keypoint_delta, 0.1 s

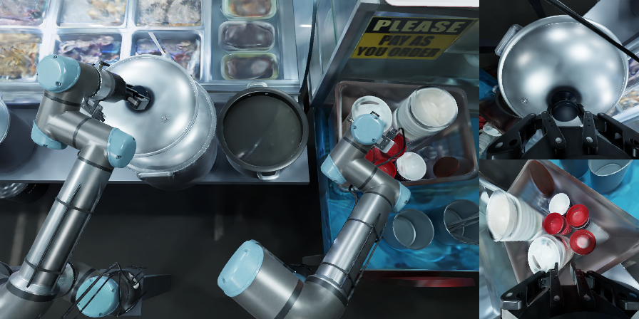R 412 1055 429, 28 90 34, -57 44 -70, 30. L -282 890 474, 27 91 33, -77 0 63, 58. Camera 1308, 1 95 30, 100 -1 0

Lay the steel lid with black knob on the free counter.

R500500500497502497502498503 L380501496531500474470500525
